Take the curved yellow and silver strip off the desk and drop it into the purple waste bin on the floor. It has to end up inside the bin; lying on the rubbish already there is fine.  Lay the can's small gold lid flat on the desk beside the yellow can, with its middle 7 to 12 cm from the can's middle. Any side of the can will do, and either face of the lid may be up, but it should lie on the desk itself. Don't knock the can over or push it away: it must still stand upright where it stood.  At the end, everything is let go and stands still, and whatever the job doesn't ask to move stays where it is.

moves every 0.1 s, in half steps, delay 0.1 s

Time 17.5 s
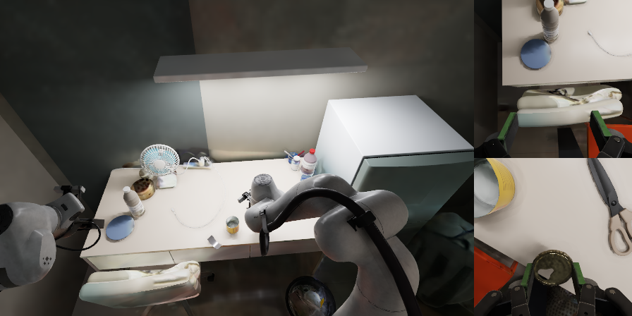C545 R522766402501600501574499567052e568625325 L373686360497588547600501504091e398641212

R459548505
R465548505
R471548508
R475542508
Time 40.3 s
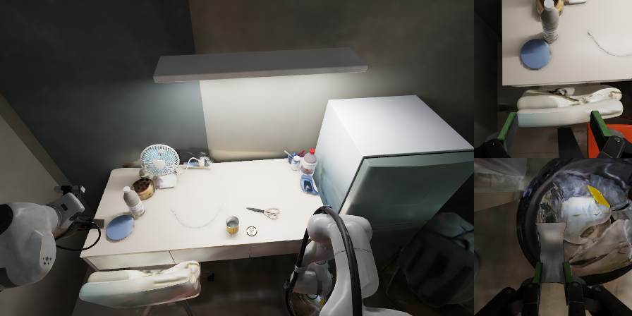C545 R592876373501600501517501401029e591709366 L373686360497588547600501504091e398641212

R489544469
R489544467
R489540467
R489536465
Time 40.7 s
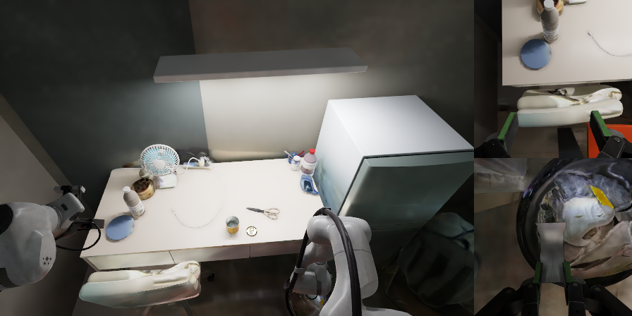C545 R592878374501600501517501401029e591711366 L373686360497588547600501504091e398641212

R487532465
R487530465
R487528465
R489528465
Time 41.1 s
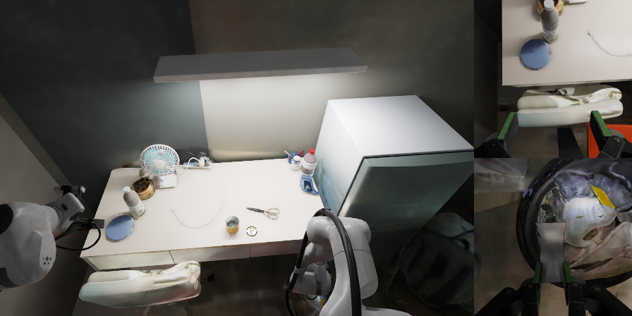C545 R592879374501600501517501401029e591712366 L373686360497588547600501504091e398641212

R489526469
R492520479
R495510494
R498502504
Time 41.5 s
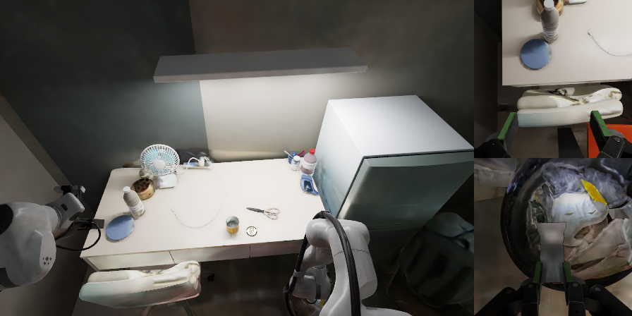C545 R591883369500600499517499401029e590716365 L373686360497588547600501504091e398641212

R499496508
R501492506
R502492502
R502494498
